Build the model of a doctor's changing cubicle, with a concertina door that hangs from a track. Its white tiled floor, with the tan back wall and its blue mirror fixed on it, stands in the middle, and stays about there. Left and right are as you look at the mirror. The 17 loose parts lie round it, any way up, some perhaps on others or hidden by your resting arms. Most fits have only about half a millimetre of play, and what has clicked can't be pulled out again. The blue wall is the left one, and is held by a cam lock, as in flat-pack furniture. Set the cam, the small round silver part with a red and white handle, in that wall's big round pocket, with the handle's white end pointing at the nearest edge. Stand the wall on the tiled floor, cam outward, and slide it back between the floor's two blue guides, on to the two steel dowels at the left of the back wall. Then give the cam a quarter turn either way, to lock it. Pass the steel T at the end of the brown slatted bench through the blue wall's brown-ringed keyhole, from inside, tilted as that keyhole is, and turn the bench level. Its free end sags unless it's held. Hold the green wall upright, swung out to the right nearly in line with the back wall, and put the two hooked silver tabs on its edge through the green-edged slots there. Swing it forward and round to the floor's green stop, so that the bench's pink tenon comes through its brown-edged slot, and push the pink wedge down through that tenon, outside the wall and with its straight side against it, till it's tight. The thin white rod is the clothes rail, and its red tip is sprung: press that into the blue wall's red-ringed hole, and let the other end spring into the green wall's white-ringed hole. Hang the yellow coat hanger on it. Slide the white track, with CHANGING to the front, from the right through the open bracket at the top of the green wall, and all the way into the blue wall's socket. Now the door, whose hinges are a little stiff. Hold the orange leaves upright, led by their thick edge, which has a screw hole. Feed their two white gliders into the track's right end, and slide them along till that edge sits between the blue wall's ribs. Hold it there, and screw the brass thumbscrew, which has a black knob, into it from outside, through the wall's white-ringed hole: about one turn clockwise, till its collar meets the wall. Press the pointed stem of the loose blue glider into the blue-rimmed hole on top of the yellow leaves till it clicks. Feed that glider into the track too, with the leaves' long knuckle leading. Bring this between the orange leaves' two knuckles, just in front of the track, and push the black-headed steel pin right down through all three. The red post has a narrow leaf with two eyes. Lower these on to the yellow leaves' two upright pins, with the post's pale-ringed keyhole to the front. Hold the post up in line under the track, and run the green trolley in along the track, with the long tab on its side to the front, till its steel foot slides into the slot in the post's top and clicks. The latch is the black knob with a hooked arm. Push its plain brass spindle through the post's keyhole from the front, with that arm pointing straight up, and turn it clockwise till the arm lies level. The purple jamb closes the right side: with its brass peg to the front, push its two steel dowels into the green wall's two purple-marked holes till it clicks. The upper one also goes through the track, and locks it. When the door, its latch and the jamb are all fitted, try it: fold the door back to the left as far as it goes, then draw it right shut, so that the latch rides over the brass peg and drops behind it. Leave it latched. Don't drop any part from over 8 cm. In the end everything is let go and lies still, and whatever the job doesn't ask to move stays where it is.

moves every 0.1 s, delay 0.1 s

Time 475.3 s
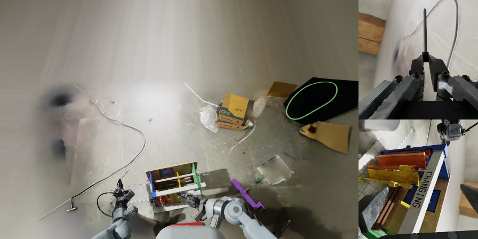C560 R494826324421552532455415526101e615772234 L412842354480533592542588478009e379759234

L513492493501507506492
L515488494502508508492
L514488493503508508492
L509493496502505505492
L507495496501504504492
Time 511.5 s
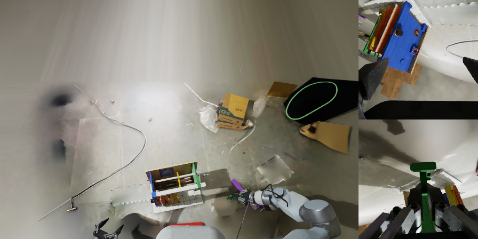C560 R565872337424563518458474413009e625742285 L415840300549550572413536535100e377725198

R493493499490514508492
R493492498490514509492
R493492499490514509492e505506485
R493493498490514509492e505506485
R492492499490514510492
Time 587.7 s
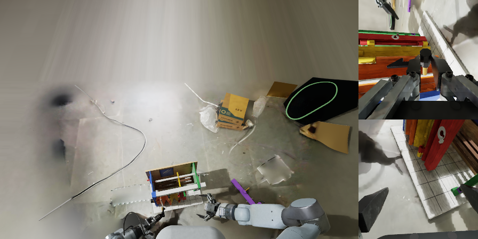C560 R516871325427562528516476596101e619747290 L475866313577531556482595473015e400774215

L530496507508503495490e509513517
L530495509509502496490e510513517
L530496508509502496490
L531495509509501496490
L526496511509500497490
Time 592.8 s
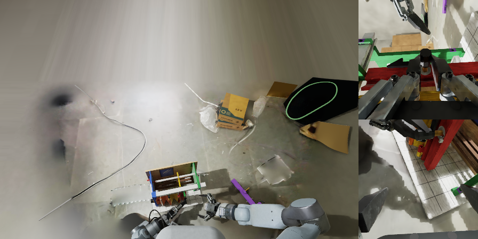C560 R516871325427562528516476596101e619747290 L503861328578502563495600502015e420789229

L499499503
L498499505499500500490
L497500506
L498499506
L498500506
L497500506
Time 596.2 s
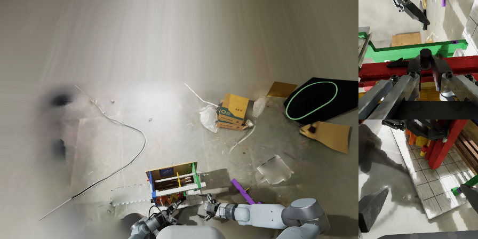C560 R516871325427562528516476596101e619747290 L502861334577508563486599504015e418789231

L497499500497499515490
L497499500497499515490
L497499500497499515490
L498499500496499515490
L498499500496498516490
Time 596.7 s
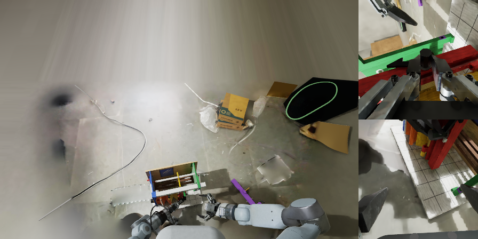C560 R516871325427562528516476596101e619747290 L502862334571532563460592498015e412784223

L498499500497498516490
L498498499497499515490e492495498
L498498499496499515490e493496501
L499498499496500515490
L500498500496500515490
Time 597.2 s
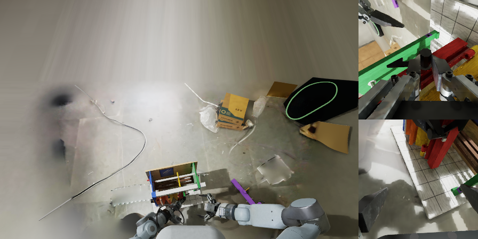C560 R516871325427562528516476596101e619747290 L501862334557554562436577491015e410783222

L500498500497500515490
L501498500497500515490
L501498499496500515490
L501498499496500515490
L501498499497500515490
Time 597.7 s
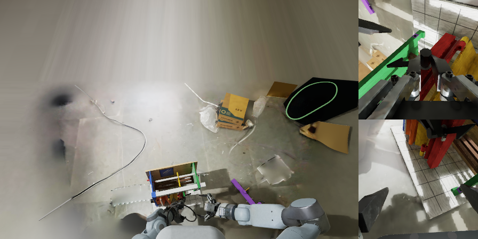C560 R516871325427562528516476596101e619747290 L500862333539572558418555486015e415786224

L502498499497500515490
L502499499496500514490
L503499499496500514490
L503498499496500515490
L503499499496501515490e517509523
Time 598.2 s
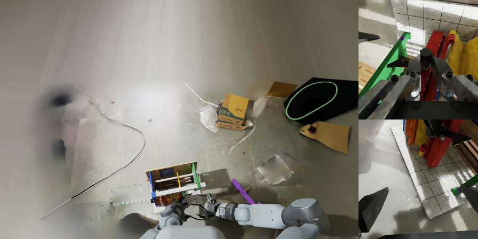C560 R516871325427562528516476596101e619747290 L499862333516583553406530481015e425791230

L504499499496501514490e515508527
L504499500497502515490
L505499499497501515490
L504500499496501515490
L504500499496501515490e524505522
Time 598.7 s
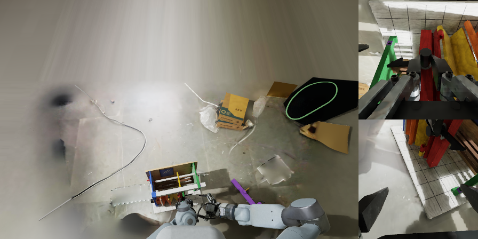C560 R516871325427562528516476596101e619747290 L499862333492588548402502480015e435794239

L503501500498501509490e511502516
L504501500500502502490
hold
hold
L501500498
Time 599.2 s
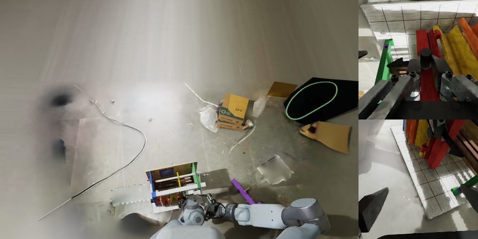C560 R516871325427562528516476596101e619747290 L500862333486587546402495481015e440795244

L501500498
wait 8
L499500501500500500514
L498500501500500500506
L499500501500500500509
hold
hold
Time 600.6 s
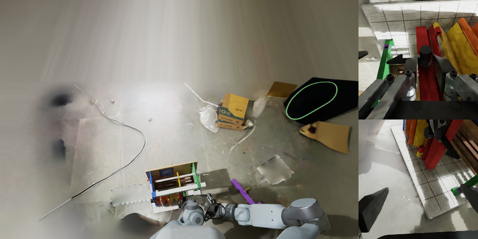C560 R516871325427562528516476596101e619747290 L500862333487587547402495481023e439795243

hold
hold
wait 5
R514502506499504500460 L500497499501500495500
R528504511497508500460 L500494497503500490500
R536506514496510500460 L497492496504499488500
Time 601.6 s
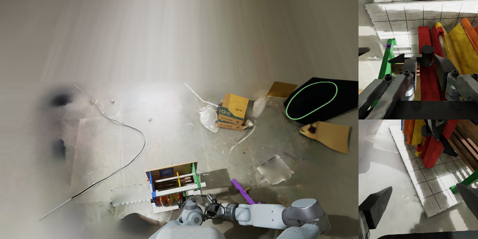C560 R521872327428563530521478595072e620747288 L500861333493587548402502482024e435794242

R535506514496510500478 L499491495503500487500
R535505514496510500490 L499491496503500487500e470492490
R536505514496511500500 L498491497503500488500e470491491
R536504514497511500500 L500490494502502491500
R535504513497510500500 L502489492502503492500
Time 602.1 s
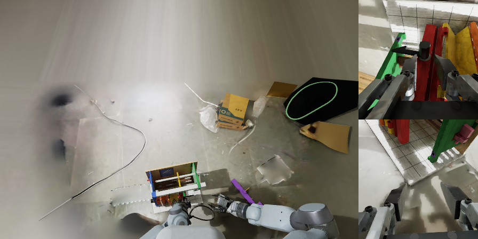C560 R539874334434565539539485591051e624745283 L500858331511585552404523483024e421791237

R535505513497510500500 L503488491502503493500
R536505513497511500500e508499487 L502483489503506497500
R536505512497511500500e508500486 L505477489504509500500
R536505513497511500500 L507474488504511501500
R536504514498511500500 L508471489504511501540
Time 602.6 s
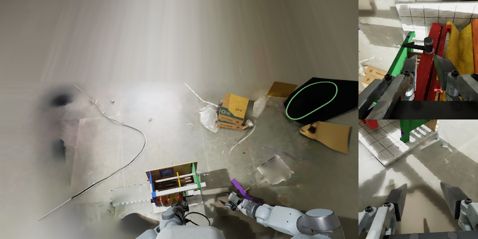C560 R556877340442567547555490583051e628744278 L501849326522582554404528497024e412786234

R536504514498511500500 L506469490504512502540
R536505512498510500500 L507469491504512502540e481491510
R536505513498510500500 L506469496506510503540
R537505513498511500500 L507469499507509503536
R537505513498511500500 L507471500506509502523
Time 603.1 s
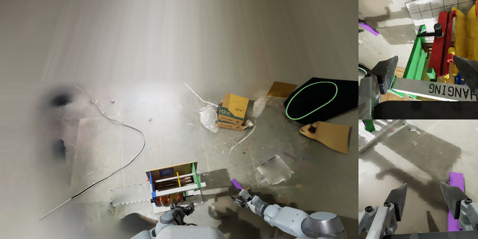C560 R574879346451568554570494571051e629743275 L503835323528578556404523517092e404782239

R537505512498511500500 L507471506508509503509e487493520
R537504512499511500500 L508471512511509503500e488493525
R533503511499509500500e502504491 L509475512510508503500
R518502505499505500500e502503492 L509479513510506504500
R507501502 L509481515511506504500
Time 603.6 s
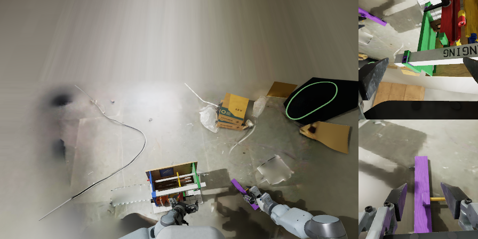C560 R590881351460570560580495559051e630744273 L506822329532570564406512533100e400780247

L509485513509505504500e495495524
L504492507505503503500e494494521
L503493506505503502500
L503494506505503502500
L504494506505502502500
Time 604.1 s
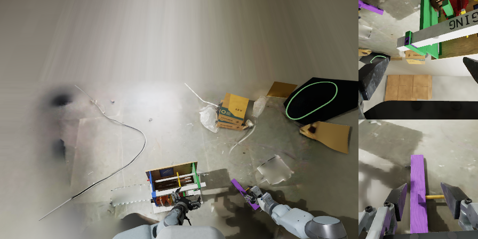C560 R590881351460570560581496559051e630744272 L509817334533563570409504540100e399779255

L503495505504502502500
L503496504503502502500e497496514
L503495505503502502500e497495516
L502495506504502502500
L502496504503501501500
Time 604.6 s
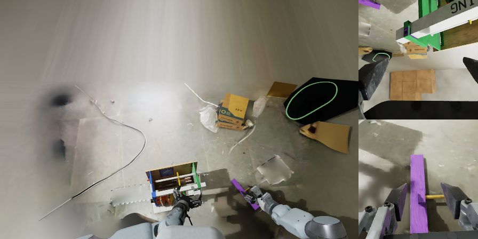C560 R590881351460570560581496559051e630744272 L511814336534559573410498543100e399778259

L501499501
Le498498504
hold
hold
hold
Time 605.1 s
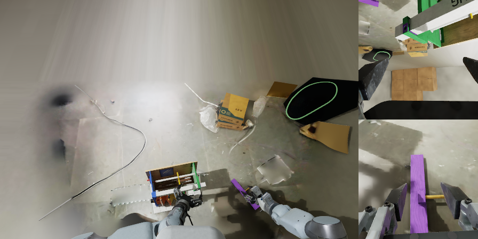C560 R590881351460570560581496559051e630745273 L511814337534559573410497544100e399777261

hold
R494508503500500499488
R488514506499501499488
R488512505499501499492
R494510506
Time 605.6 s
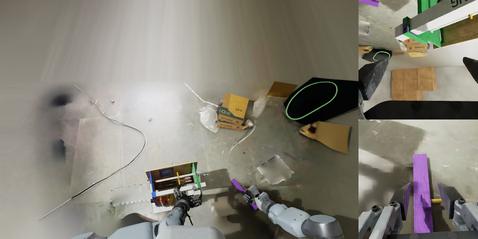C560 R586885352461571559581496558040e628748274 L511814337534559573410497544100e399777261

R497510506
R495509506
R496507506
R498506505
R498506505
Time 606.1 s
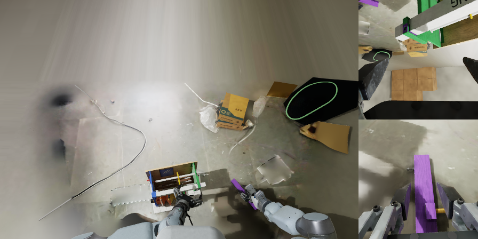C560 R584888355462571559581495558040e624751276 L511814337534559573410497544100e399777261

R499504503
R499503502
R500503502
R498503503
R498503504
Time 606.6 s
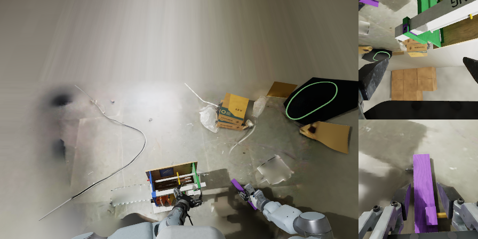C560 R583890357462571559581495558040e623753277 L511814337534559573410497544100e399777261

R499502502
hold
hold
hold
R500500501500500500460
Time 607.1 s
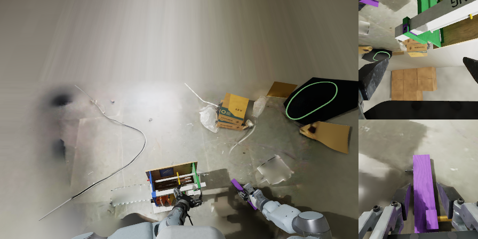C560 R583891357462571559581495558040e622754277 L511814337534559573410497544100e399777261

R500500501500500500460
R500500500500500500472
R500500500500500500473
R499499501500500500473
R499499501500500500473
R500500500
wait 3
Re503506487
Re505512474
Re503516467
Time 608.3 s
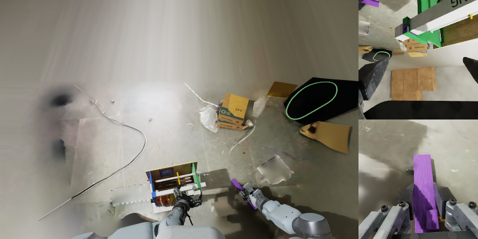C560 R583891357462571559581495559028e622756273 L511814337534559573410497544100e399777261

Re501518466
Re497519467
R502499501e494519468
Re491520469
Re488521471
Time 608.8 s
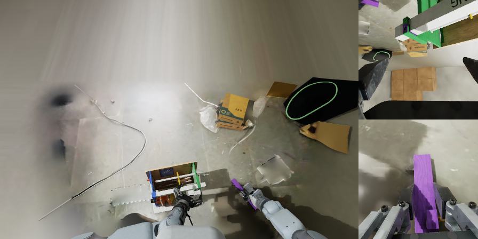C560 R583891357462571559581495559028e620765258 L511814337534559573410497544100e399777261

Re485521472
Re485518478
hold
hold
hold
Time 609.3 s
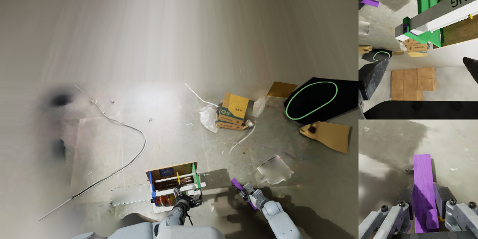C560 R583891357462571559582495558028e616771249 L511814337534559573410497544100e399777261

hold
hold
R499486500
R499472500
R494473500497504502490
R486482498493508504490
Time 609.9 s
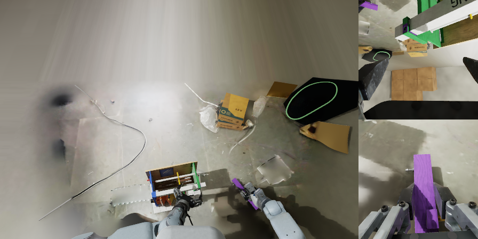C560 R584884357464573558583497555028e619769246 L511814337534559573410497544100e399777261

R478490494491511505490
R479493494490513506490
R478495493489513506490
R478496493488514506490
R477494494488514506490
